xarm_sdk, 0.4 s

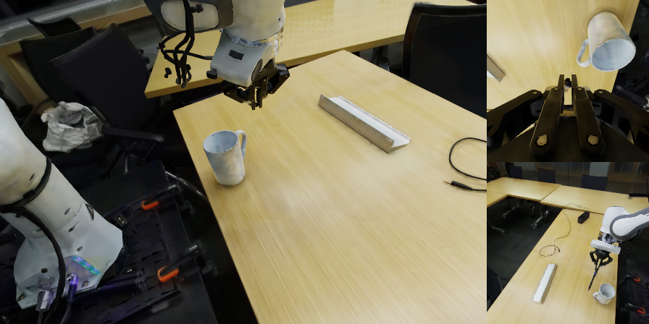R 447 17 233, 8 45 -89, -99 17 0, 10. Camera 255 -492 556, 19 72 -66, 90 -40 -18
arm.set_servo_cartesian([446.8, 17.5, 232.6, -179.9, 27.0, -99.8])
arm.set_gripper_position(96)

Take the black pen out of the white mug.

arm.set_servo_cartesian([479.5, 0.0, 166.5, -180.1, 34.5, -100.4])
arm.set_gripper_position(0)
